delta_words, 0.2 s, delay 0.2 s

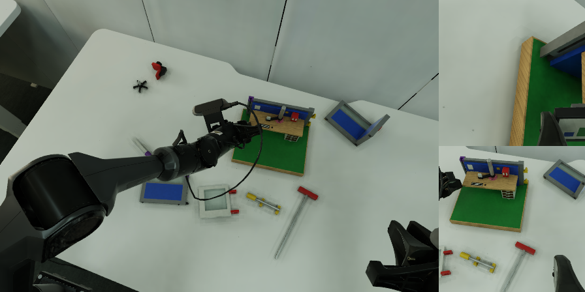R 253 399 46, 0 65 76, 100 4 -3, 20. L 50 647 331, 44 66 61, 85 -52 -5, 43. Camera 733, 0 92 40, 100 0 0

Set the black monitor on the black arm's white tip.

R right 0 open 1 L right 43 up 36 away 8 tipaway 19 tipleft 7 close 43
